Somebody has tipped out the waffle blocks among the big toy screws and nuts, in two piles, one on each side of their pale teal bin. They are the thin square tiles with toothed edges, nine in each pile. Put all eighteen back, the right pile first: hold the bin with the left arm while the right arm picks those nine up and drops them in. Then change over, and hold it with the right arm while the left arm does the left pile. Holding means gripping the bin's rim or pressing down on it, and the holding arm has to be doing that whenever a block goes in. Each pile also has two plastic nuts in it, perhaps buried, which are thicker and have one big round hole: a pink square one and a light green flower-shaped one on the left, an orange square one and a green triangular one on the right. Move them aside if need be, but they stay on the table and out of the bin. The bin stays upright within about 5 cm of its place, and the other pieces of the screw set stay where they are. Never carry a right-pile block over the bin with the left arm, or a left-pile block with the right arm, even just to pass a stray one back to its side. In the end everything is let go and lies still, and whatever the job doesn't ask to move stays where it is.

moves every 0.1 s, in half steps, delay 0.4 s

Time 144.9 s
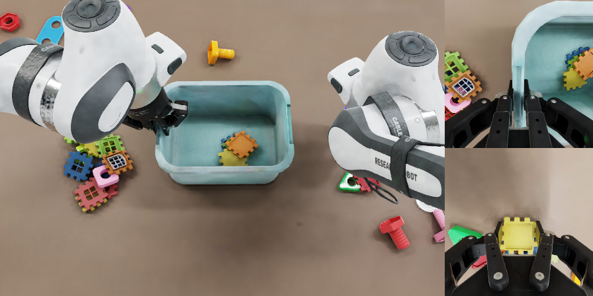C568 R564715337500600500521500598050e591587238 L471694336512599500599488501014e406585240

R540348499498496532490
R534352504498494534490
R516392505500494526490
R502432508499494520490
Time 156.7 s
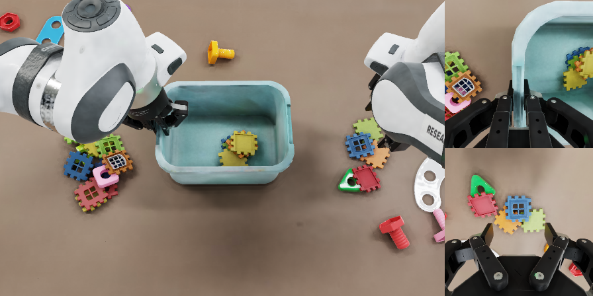C568 R573697337495600498485501599077e593583229 L471695336512599500599488501014e406585240

R508542494504500494500
R508536494504498494500
R508532494504498494500
R508528494504498494500
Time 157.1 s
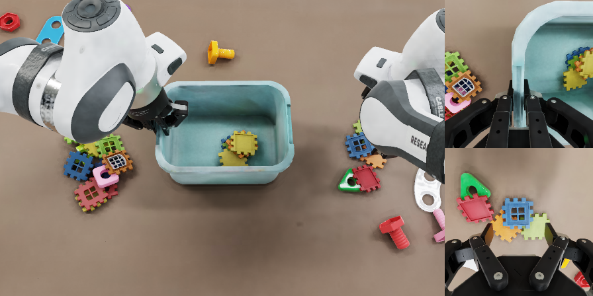C568 R573706337497600498485501599077e593585233 L471695336512599500599488501014e406585240

R508524494504498494500
R508522494504498494500
R506522494504500494500
R506520494504500494500
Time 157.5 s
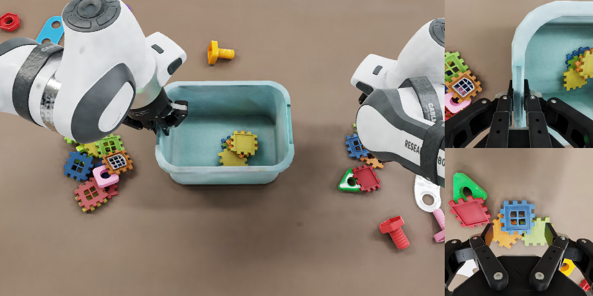C568 R573711337497600498485501599077e593586236 L471695336512599500599488501014e406585240

R506516494504498494500
R506510494502498494500
R506506494502498494500
R506504494504498494500
